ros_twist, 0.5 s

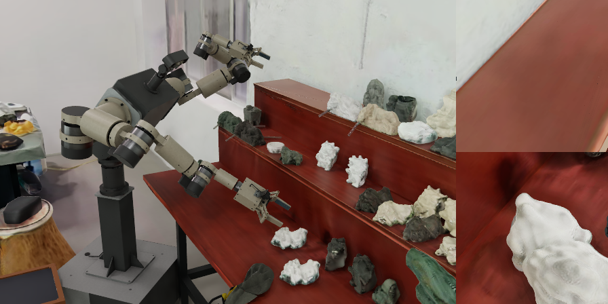R 732 -319 103, 87 8 -48, -8 -95 -30, 75. L 450 418 490, 93 2 -37, -12 -93 -34, 76. Camera 1038 -1740 861, -32 88 -34, 94 34 0

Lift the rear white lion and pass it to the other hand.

right_twist: {linear: {x: -0.029, y: -0.005, z: -0.036}, angular: {x: -0.79, y: -0.06, z: 0.77}}
right_gripper: {position: 0.075}
left_twist: {linear: {x: 0.000, y: 0.000, z: 0.000}, angular: {x: 0.00, y: 0.00, z: 0.00}}
left_gripper: {position: 0.076}
